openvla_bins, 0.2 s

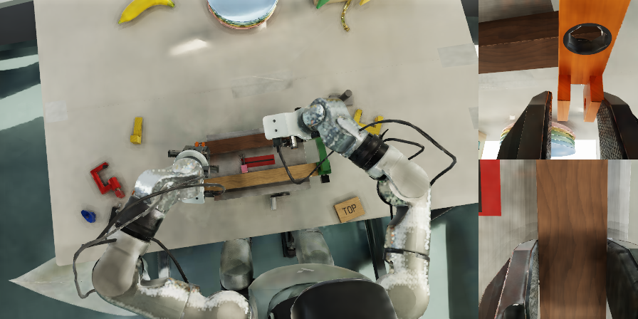R 98 -53 768, -42 20 88, -15 -98 15, 30. L -88 -20 715, 6 -37 93, -100 -6 4, 20. Camera 833, 0 -16 -99

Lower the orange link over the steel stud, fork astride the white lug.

128 128 128 128 128 128 0 128 128 129 125 127 128 0
